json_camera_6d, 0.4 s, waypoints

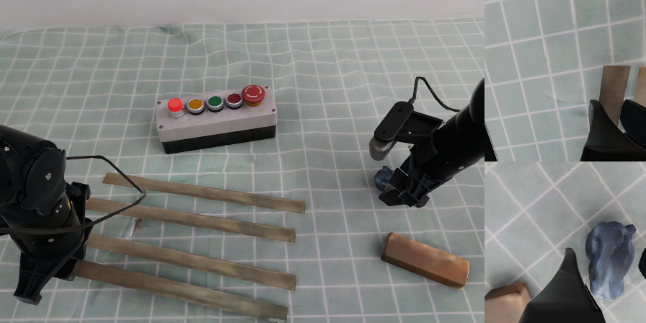R 230 31 583, -22 42 88, 64 -62 46, 61. L -217 127 497, -12 60 79, 18 -77 61, 21. Camera 517, -3 -60 -80
{"right": {"position": [0.230, 0.031, 0.583], "rotation": [-0.737, -0.662, 0.135, 0.639, -0.617, 0.459], "gripper": 0.061}, "left": {"position": [-0.217, 0.127, 0.497], "rotation": [-0.976, -0.219, 0.014, 0.182, -0.769, 0.613], "gripper": 0.021}}

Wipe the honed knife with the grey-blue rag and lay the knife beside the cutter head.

{"right": {"position": [0.231, 0.032, 0.584], "rotation": [-0.731, -0.672, 0.120, 0.643, -0.619, 0.450], "gripper": 0.047}, "left": {"position": [-0.217, 0.121, 0.493], "rotation": [-0.977, -0.212, -0.002, 0.168, -0.782, 0.600], "gripper": 0.000}}
